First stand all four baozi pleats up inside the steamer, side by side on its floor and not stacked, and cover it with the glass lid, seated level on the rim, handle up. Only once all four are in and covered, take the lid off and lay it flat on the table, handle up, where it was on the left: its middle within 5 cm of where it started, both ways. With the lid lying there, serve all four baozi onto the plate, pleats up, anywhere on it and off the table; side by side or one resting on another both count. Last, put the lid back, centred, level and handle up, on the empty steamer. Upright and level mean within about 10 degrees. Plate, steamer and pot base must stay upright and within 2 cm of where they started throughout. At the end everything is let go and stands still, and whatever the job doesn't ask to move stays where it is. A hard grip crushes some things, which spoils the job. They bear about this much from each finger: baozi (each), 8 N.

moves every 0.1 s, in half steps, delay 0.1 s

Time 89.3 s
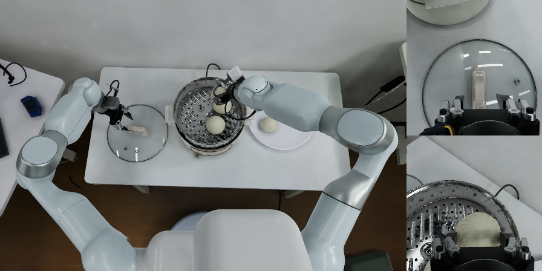C571 R517774383470587540578498562071e596663300 L419813364529595494480500402055e389695290

R572498488500504500500
R572498488
R571498487
R572498488e535482466
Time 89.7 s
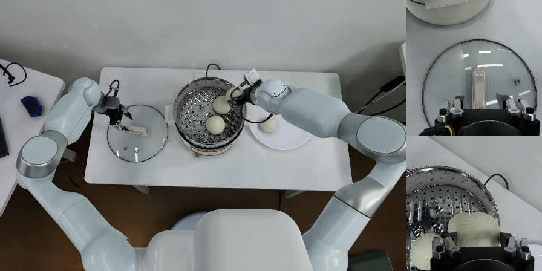C571 R531774380471587540579498561071e605661294 L419813364529595494480500402055e389695290

R574498487503504500500e532480465
R575498489
R571502487
R571504487
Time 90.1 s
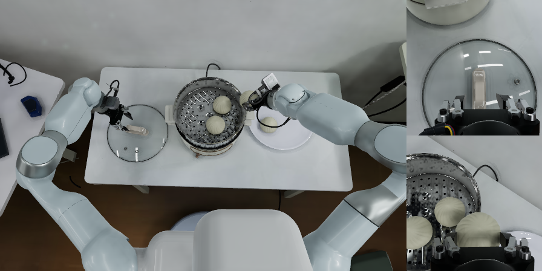C571 R545775377471586541580498560071e612659287 L419813364529595494480500402055e389695290

R571510487
R570516488500504500500
R570522488
R564526487
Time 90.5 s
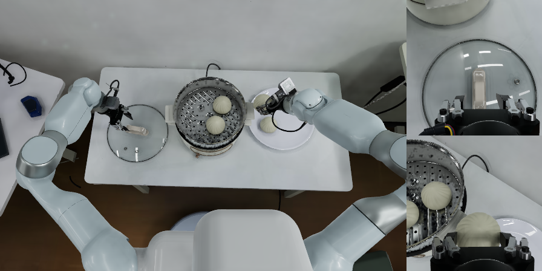C571 R559778374472586541580498560070e619660281 L419813364529595494480500402055e389695290

R565534488500504500500
R564538490
R560546487
R555550488
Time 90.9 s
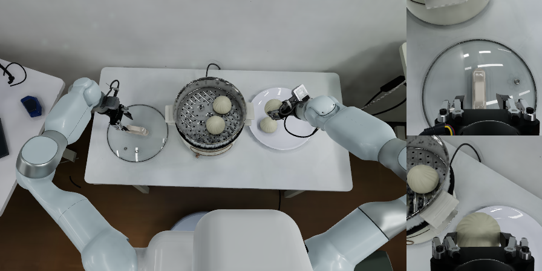C571 R571785371472586542581498559070e623664278 L419813364529595494480500402055e389695290

R552556488500504500500
R549558490
R548562488
R545564488
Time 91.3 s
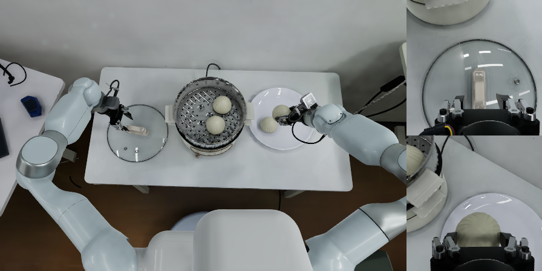C571 R580795370472586543582498558070e626669278 L419813364529595494480500402055e389695290

R545566488497502500500
R544564489e513544501
R544564489499502498500e512546499
R539564490
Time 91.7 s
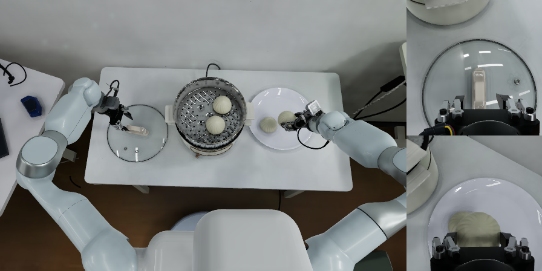C571 R588807368473586543582498557070e627677279 L419813364529595494480500402055e389695290

R535568490
R529568492500502500500
R515544494
R508538494
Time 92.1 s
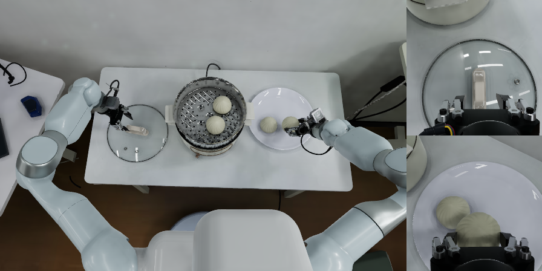C571 R594819366473586543583498556070e627684281 L419813364529595494480500402055e389695290

R504538502
R505542497
R503532498e498526504
R500524500e500524503
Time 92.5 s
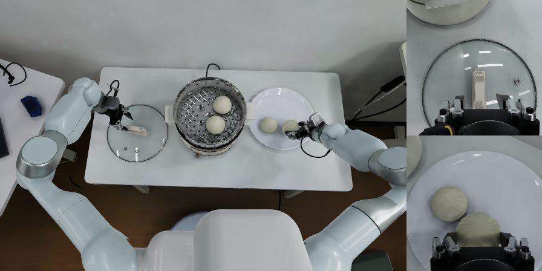C571 R595825366473586543583498556070e626688283 L419813364529595494480500402055e389695290

R500522500
R500520500
R498516501
R498516504
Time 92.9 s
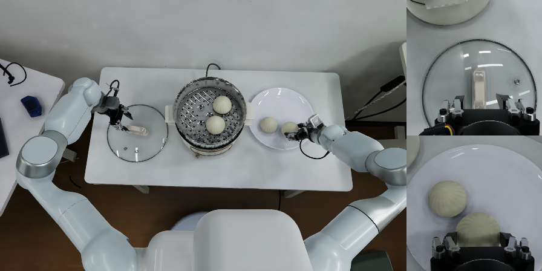C571 R596829366473586543583498556070e626691283 L419813364529595494480500402055e389695290

R497516502
R497516502
R497510502
R497504502
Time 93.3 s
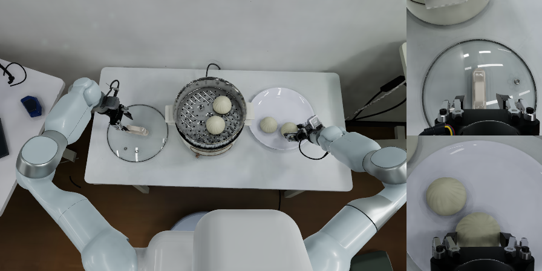C571 R596831366473586543583498556070e625693284 L419813364529595494480500402055e389695290

R497500502
R497500502
hold
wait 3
R500500500500500500520
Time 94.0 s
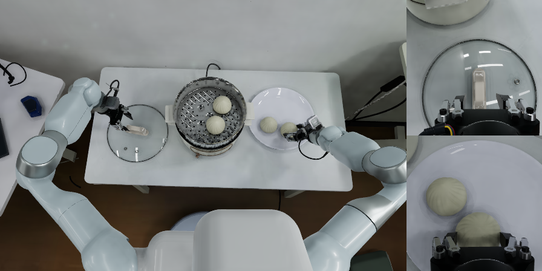C571 R595832366473586543583498556070e625693285 L419813364529595494480500402055e389695290

R500500500500500500520
R500500500500500500515
hold
hold
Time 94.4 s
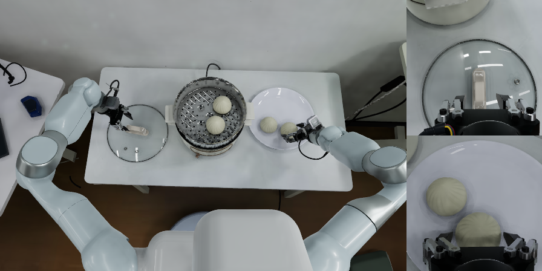C571 R595832366473586543583498556090e625692284 L419813364529595494480500402055e389695290

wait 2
R501472494
R505444489500502500500
R497408492502510499500
R484388494503516500500
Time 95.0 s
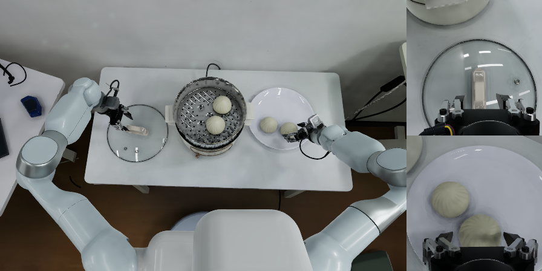C571 R596823364476587543584498554090e628687279 L419813364529595494480500402055e389695290

R458378503505520504500e542458427
R450382508505522504500e536474433
R438384512506524505500
R438386512507524503500
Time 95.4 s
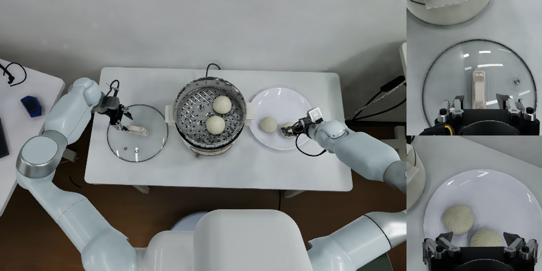C571 R587801365483586548592497539090e634679269 L419813364529595494480500402055e389695290

R426394510504522502500
R419400513504524502500
R418422511506520501500
R418440509506514501500e477488533
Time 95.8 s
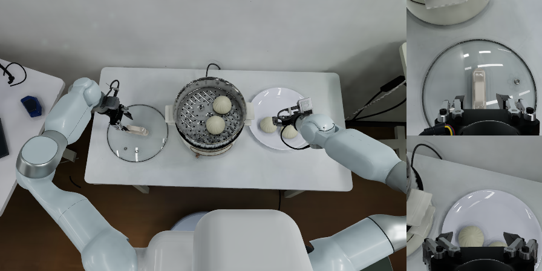C571 R574782367492584553598497520090e633674269 L419813364529595494480500402055e389695290

R424460507503514500500
R424470507501514502500
R422482504500512500500
R421486506502512499500
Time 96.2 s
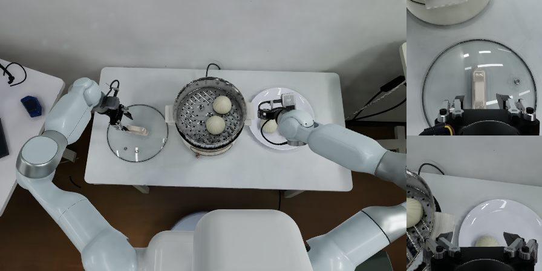C571 R561775369498583555600498507090e626672278 L419813364529595494480500402055e389695290

R420492505502510499500e452508561
R419498503500510500500e449514560
R420504505498512501500
R421504506500512500500
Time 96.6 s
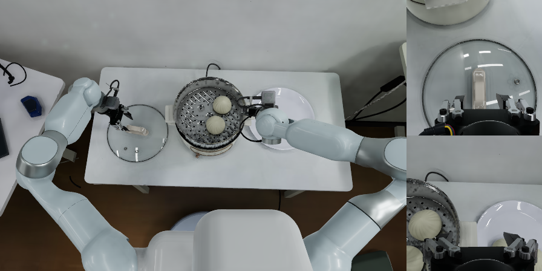C571 R546774370504583555600498496090e616673290 L419813364529595494480500402055e389695290

R420506507502512499500
R420510505502510499500e436534555
R420514505502510499500e436548552
R425520504500512500500
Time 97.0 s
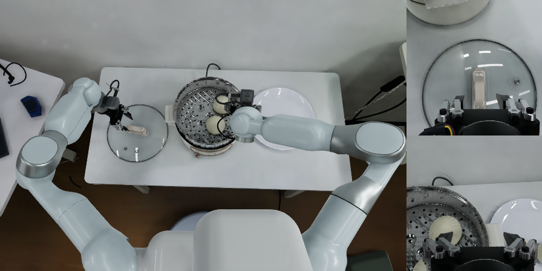C571 R532774372510582556599497486090e603677300 L419813364529595494480500402055e389695290

R448516500498508501500
R457516501500506500500
R463518504500508500500
R460520502500506500500e462536522
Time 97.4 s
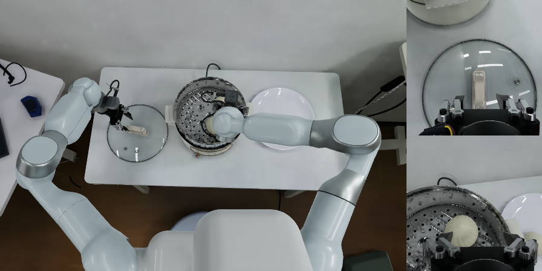C571 R523778373514582555598498479090e594682306 L419813364529595494480500402055e389695290

R471514501500506500500e473532514
R477518499
R483516500500504500500
R488514501
